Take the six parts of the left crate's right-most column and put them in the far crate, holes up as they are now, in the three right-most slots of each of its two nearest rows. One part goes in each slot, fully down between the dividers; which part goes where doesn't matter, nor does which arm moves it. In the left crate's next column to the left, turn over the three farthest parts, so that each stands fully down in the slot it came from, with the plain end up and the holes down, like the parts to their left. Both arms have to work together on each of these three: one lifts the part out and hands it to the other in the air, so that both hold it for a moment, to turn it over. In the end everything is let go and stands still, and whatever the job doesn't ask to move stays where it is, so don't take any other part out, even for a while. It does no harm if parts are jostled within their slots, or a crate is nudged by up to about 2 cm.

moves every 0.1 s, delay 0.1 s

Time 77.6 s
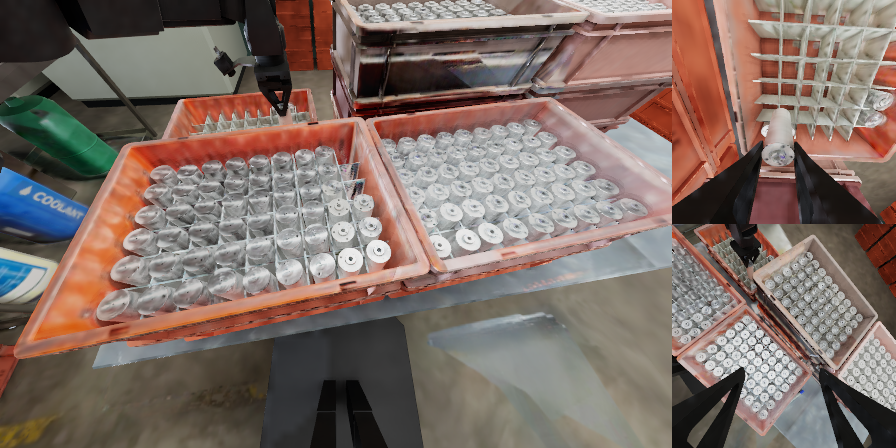C560 R569484332467583545554478581083e631477257 L468569371499600499481501598034e433497310

L499503504
L497505505
L499505505
L501504505
L501502504
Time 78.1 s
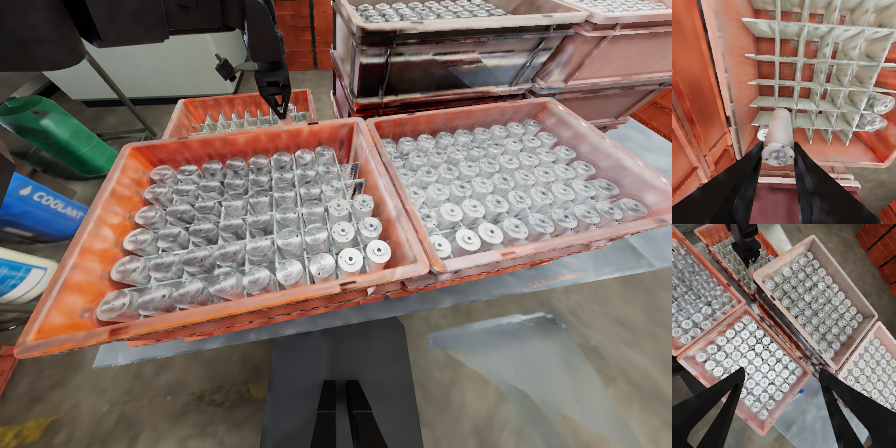C560 R569484332467583545554478581083e631477257 L467572372499600499480501598034e434499311

L500499503
L500497503
L500497502
L500497502
L501497501
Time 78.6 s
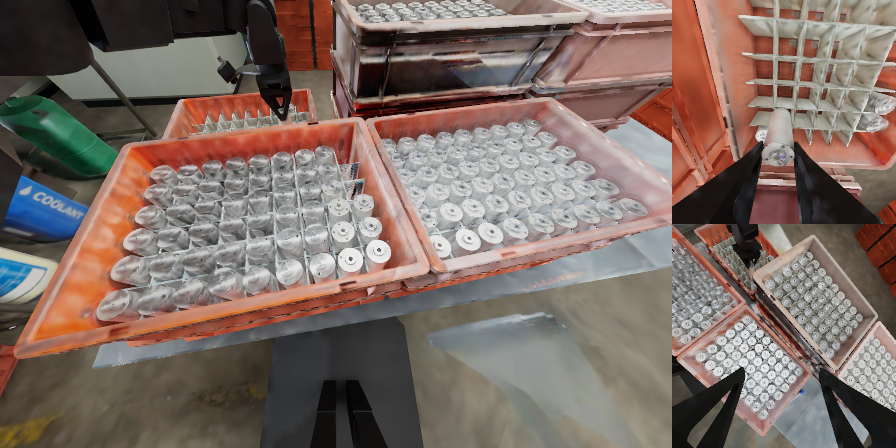C560 R569484332467583545554478581083e631477257 L467573372499600499480501598034e435500311

L500498501
hold
L502500501
L503501502
L503503502
L502504502
L500505501
L500506500
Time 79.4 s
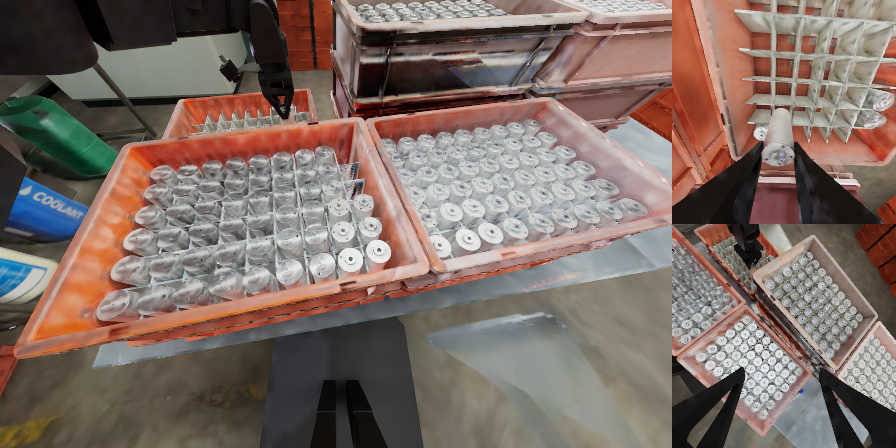C560 R569484332467583545554478581083e631477257 L468572373499600500480500598034e435500311

L500506499
L500506500e497508501
L500507499e497509501
L501509499
L498509499
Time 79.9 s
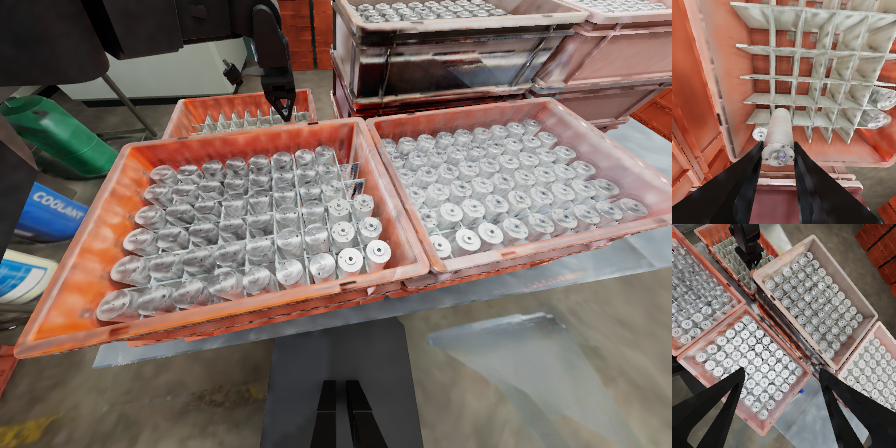C560 R569484332467583545554478581083e631477257 L469574373500600500481500598034e435502312

L498509500
L498509501
L499510501
L501510501
L501509501
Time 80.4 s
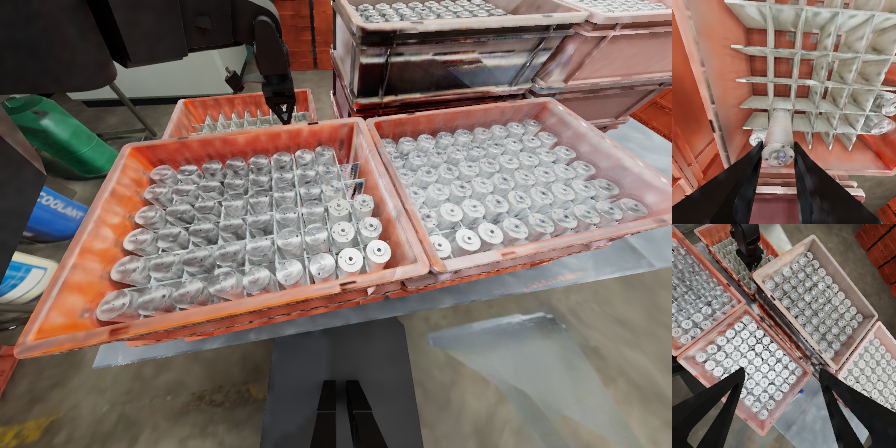C560 R569484332467583545554478581083e631477257 L468578374499600500480500598034e436504312

L501509501
L500509501
L500509500
L499510499
L499510499
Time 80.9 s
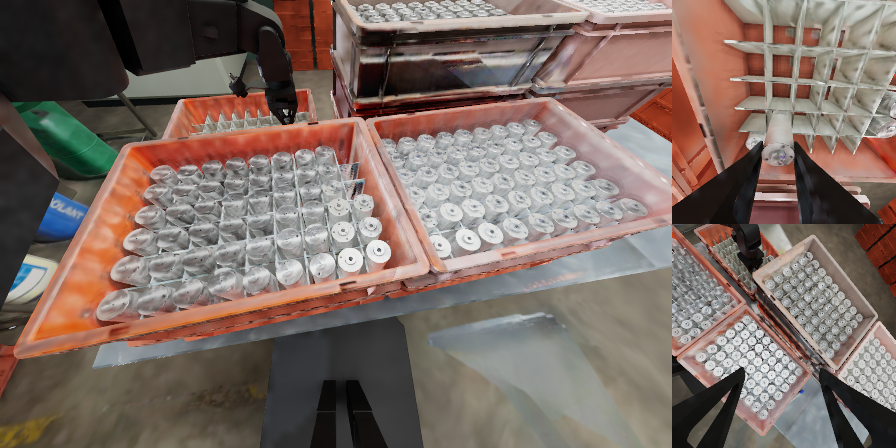C560 R569484332467583545554478581083e631477257 L468581374499600500480500598034e437506313

L500509499
L500510499
L500510500
L500510499
L499510499
